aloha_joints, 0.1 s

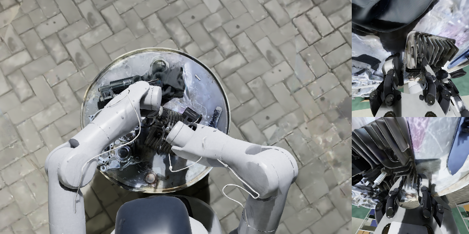R joints 50 -81 -57 -110 140 35 -8, 359 -76 37, 7 9 -99, -61 -79 -12, 36. L joints -26 -92 42 -60 -63 27 -61, 459 -3 43, -11 -8 -99, -19 -98 10, 50. Camera 231 -64 1331, 17 -1 -98, -8 -100 0
[-0.447, -1.605, 0.731, -1.050, -1.098, 0.468, -1.067, 0.41, 0.879, -1.409, -0.993, -1.916, 2.445, 0.602, -0.133, 0.30]

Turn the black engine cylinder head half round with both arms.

[-0.445, -1.604, 0.731, -1.051, -1.098, 0.469, -1.066, 0.38, 0.877, -1.410, -0.993, -1.915, 2.443, 0.603, -0.133, 0.26]
